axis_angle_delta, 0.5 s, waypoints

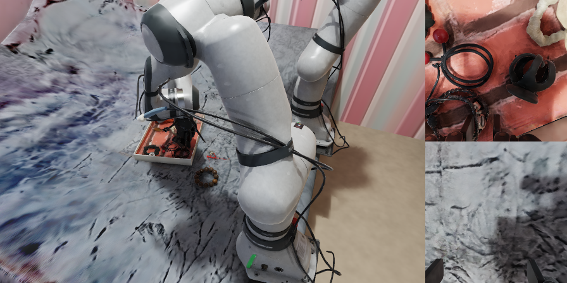R 370 -448 214, 0 0 -100, 11 -99 0, 89. L 409 -3 26, -1 -1 -100, -16 -99 1, 25. Camera -21 701 767, 30 -69 -66, -91 -40 0

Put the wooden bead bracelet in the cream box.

right position: 0.0 0.0 0.0; gripper: 8.9
left position: -5.4 2.7 5.2; rotation: 0.04 -0.09 -1.00 7.7; gripper: 4.8
